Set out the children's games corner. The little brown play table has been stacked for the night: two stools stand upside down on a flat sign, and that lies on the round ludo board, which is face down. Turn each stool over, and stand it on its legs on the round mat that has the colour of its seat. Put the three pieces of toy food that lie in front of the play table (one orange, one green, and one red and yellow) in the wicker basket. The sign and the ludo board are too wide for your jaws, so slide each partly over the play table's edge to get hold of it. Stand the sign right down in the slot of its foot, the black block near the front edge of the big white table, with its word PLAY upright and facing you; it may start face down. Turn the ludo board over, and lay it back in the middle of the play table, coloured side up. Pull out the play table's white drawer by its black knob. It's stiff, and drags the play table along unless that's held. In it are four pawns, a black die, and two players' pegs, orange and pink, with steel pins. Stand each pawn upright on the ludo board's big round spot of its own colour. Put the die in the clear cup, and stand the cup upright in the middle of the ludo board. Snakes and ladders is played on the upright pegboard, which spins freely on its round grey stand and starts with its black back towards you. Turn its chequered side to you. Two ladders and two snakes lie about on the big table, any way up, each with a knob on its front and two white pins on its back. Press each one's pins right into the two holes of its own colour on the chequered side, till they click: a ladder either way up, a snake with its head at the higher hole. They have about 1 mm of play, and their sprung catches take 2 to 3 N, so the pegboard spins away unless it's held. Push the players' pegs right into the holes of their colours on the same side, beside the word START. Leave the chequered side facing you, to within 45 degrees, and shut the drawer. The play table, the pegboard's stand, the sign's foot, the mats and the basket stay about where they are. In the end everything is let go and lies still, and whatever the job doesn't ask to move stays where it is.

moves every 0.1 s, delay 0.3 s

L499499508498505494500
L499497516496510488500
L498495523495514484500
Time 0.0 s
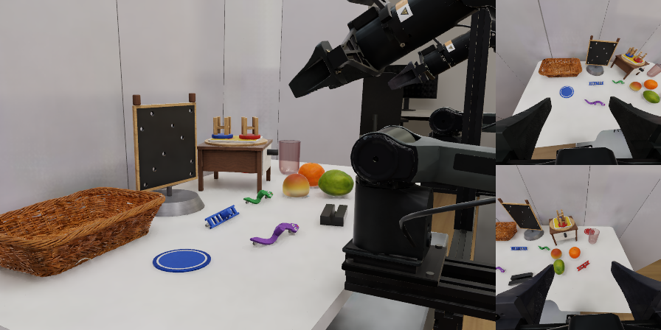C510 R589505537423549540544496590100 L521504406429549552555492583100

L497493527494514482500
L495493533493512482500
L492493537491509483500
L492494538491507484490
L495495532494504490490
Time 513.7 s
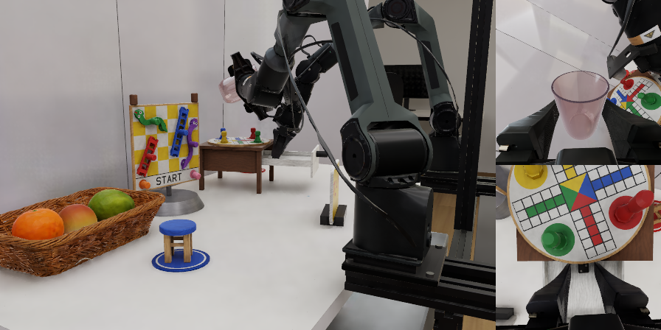C510 R518552550466594507521500598040 L496504533480495598540591513066

R499499501500500500495
R499499501500500500495
R500499501500500500492
R500499501500500500492
R499499501500500500492
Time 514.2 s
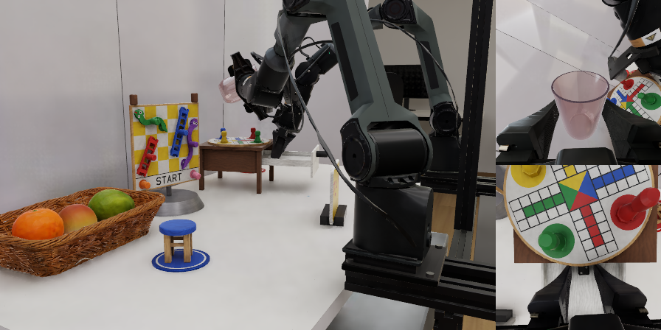C510 R517553550466594507521500598037 L496504533480495598540591513066

R500499501500500500492
R500500501500500500492
R501500500500500500492
R501500500500500500492
R501501500500500500492
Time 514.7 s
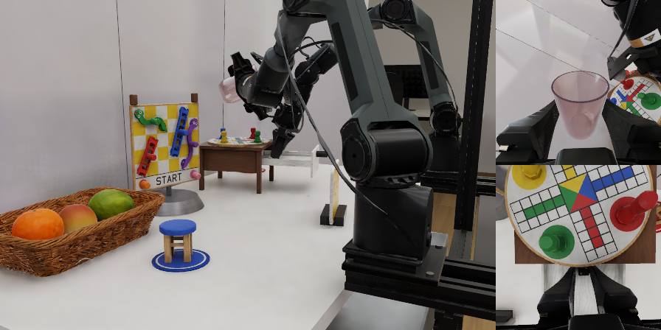C510 R517553550466594507521500598022 L496504533480495598540591513066

R501500500500500500493
R500500500500500500495
R500500500500500500506
R501488500
R501475499
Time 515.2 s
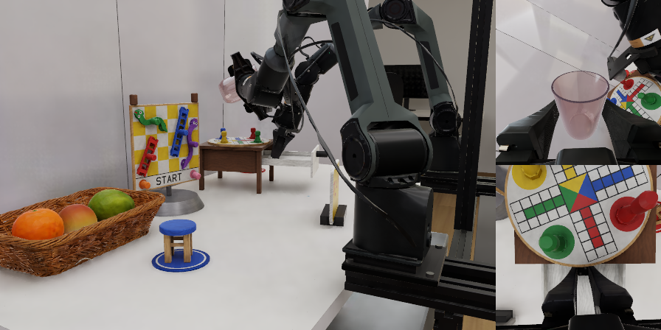C510 R517553550466594507521500598017 L496504533480495598540591513066

R501464500
R500458500
R500470500
R501483499
R500492499
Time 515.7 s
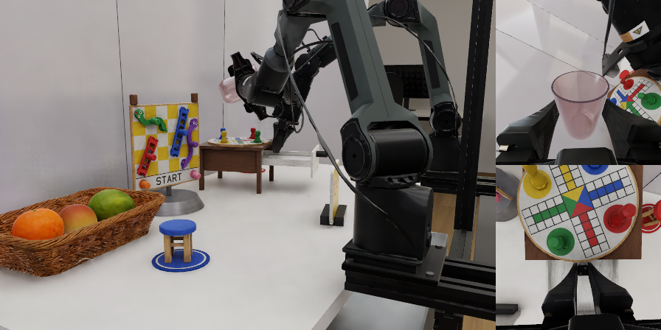C510 R517547550466594507522500598017 L496504533480495598540591513066

R500494499
R499494499
R499494499
R499495499
R499496499
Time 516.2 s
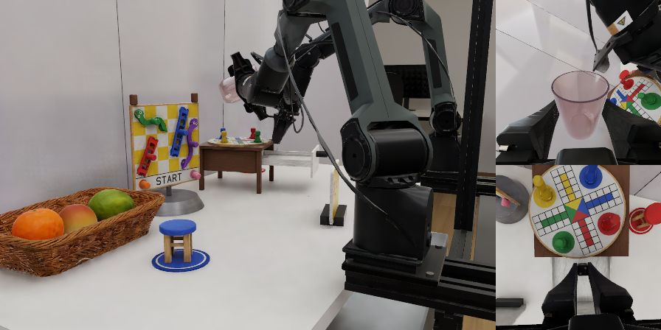C510 R518542551467594507522500598017 L496504533480495598540591513066

R499498499
hold
hold
hold
hold
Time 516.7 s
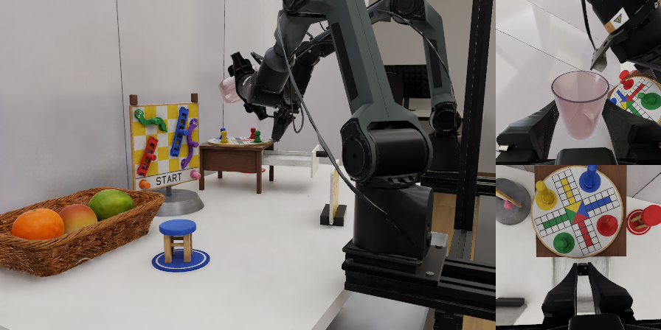C510 R517541551466594507522500598017 L496504533480495598540591513066

hold
R506489493496506503500
R512479486491512507500
R516472481487516509500
R517471480486518510500
R513472480486518510500
R511472481485519509500
R506471482485519510500
R504471483485519510500
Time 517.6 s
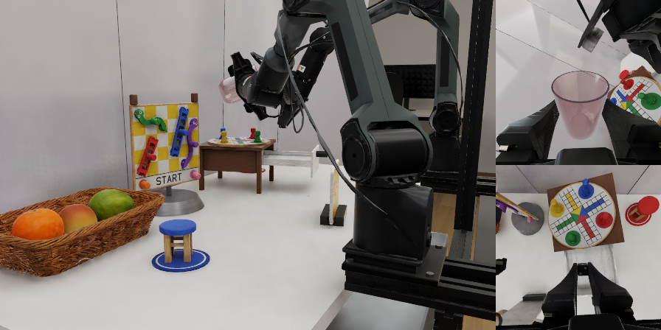C510 R522530545457590503536514592017 L496504533480495598540591513066

R500471483485519509500
R496471484485518509500
R490470486485518510500
R486467487486519511500
R481466488486519511500
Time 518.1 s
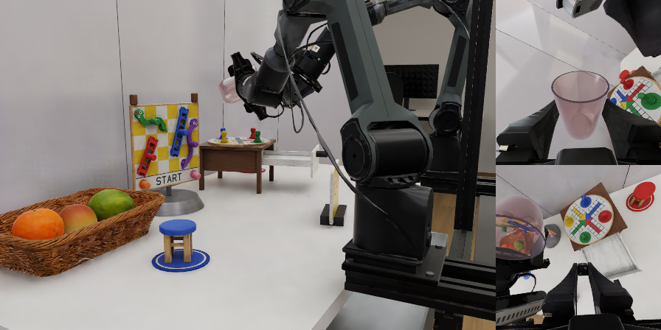C510 R523517538444583499554537575017 L496504533480495598540591513066

R477464490487519512500
R475464492487519512500
R473465493488518512500
R480478497492513508500
R488492501496507504500
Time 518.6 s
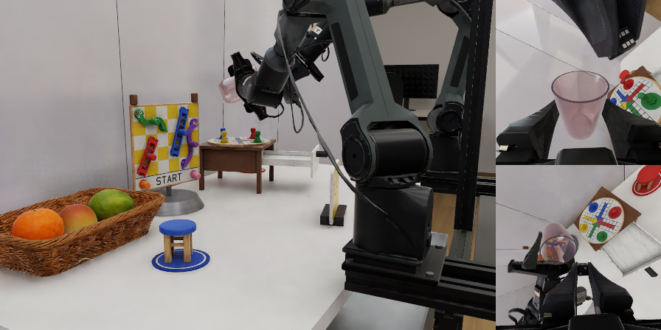C510 R517503531433574499564559550017 L496504533480495598540591513066

R493502503
R495504502
R495504502
R495504502
R496503502
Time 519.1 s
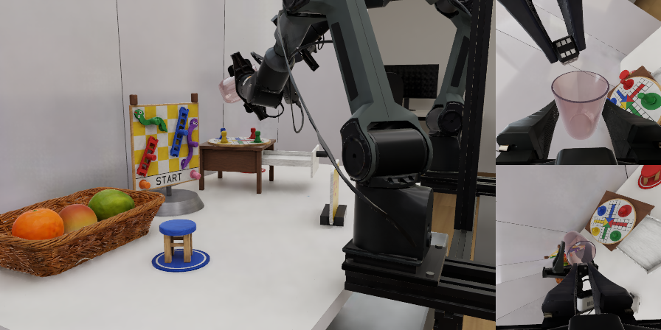C510 R512495529427568502564568535017 L496504533480495598540591513066

R497501501
hold
hold
hold
hold
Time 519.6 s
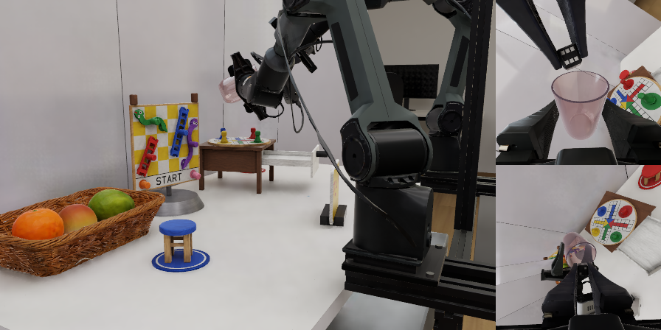C510 R511496530427568502564568535017 L496504533480495598540591513066

R495506502501500500500
R489512504
R485516504502500500500
R484517504
R486516504
R487515504
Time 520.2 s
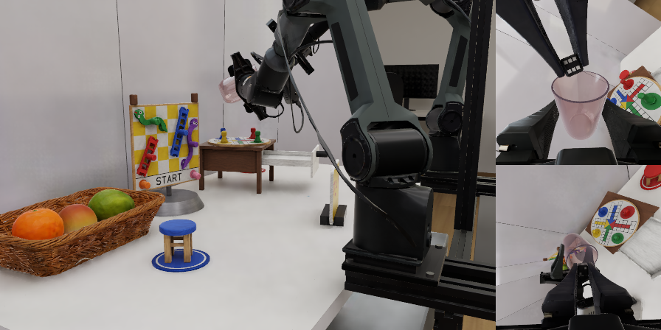C510 R509497530426568503564568535017 L496504533480495598540591513066

R488512503
R489510503
R494506503
R497502503
R500500503500501500514
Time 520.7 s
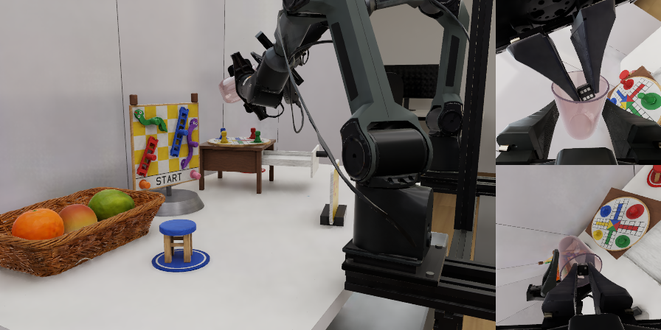C510 R503504530427568503564567537017 L496504533480495598540591513066

R500500503500501500507
R500500503
R500500502
hold
hold
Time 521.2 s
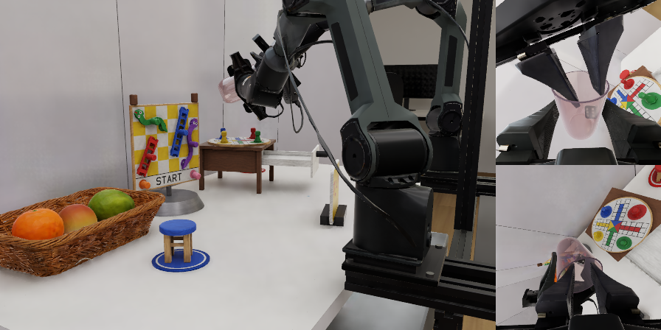C510 R501505531427568504564567536026 L495504533479494598540591514066

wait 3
R508493500
R515487499
R522482499
R526480499
R528481499
R528482498
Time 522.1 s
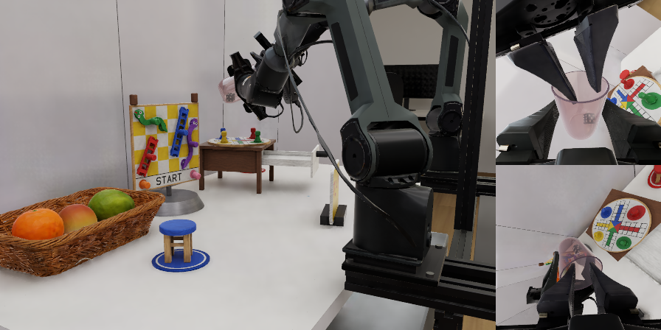C510 R503503531426567504564568536025 L495504533479494598540591514066

R521489498
R513496498
R508501499
R506501499
R506501498
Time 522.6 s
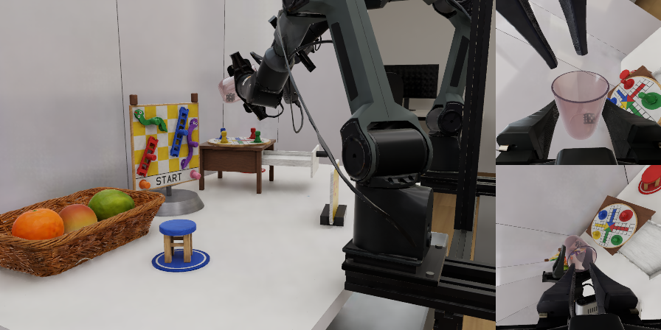C510 R511495531426567504563568536025 L495504533479494598540591514066

R506501498
R505501499
R503501499
hold
hold
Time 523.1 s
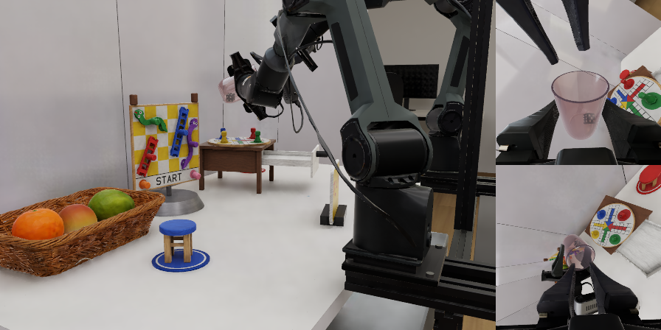C510 R512495531426568504564568536025 L495504533479494598540591514066

hold
hold
R511503502507496500516 L500503506500500492500
R522506505514492500516 L499506511499501485500
R528508508520489501508 L498509515498502478500
R529506510523487502500 L497510516498502475500
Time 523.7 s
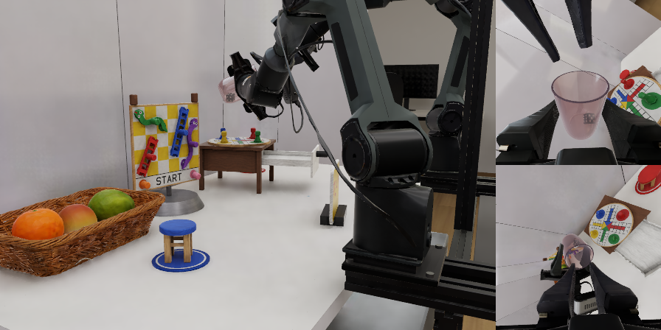C510 R513495531427568504564567537028 L495504533479495598540590514066

R528505511523487503500 L498511517498502475500
R528505511523487503500 L499512517498502476500
R528505511523487503500 L499512517498503476500
R528505511523487503500 L500511517497503476500
R528505511523487503500 L499511517497503476500
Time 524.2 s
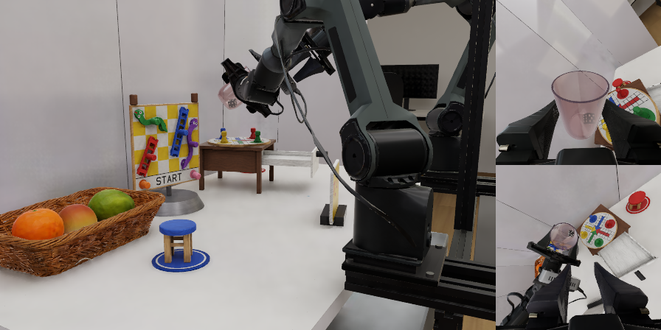C510 R524499533427567508558556559040 L494507538479501598562577513066

R528505511523487503500 L498511516497502476500
R528504510522487502500 L497511515498502476500
R528504509521488502500 L496511515497502476500
R526504508520488503500 L495511515497502476500
R525504508519489503500 L494511515497501476500
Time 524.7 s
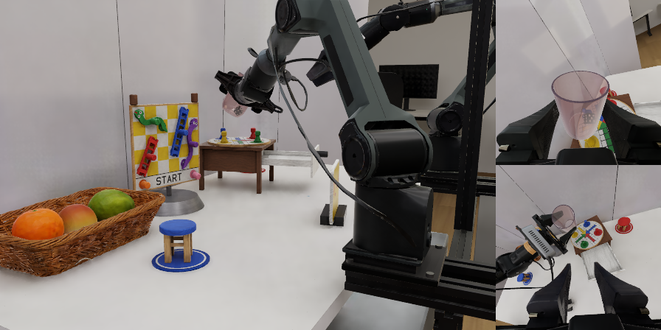C510 R540503538423562515542531585040 L494511547485510598586550509066

R523503507518490503500 L492511513497501476500
R521503506517490502500 L491511512497500477500
R512501504511494502500 L491513510497500481500
R505500501505496501500 L491515508498500484500
L492518505498499490500
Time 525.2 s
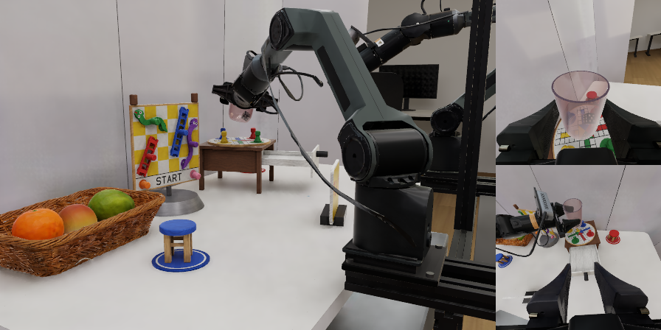C510 R552506541419556519527507596040 L495515554493517598598519504066

L492518502499499494500
L493512501500499497500
L494509500
L494506499
L494505499
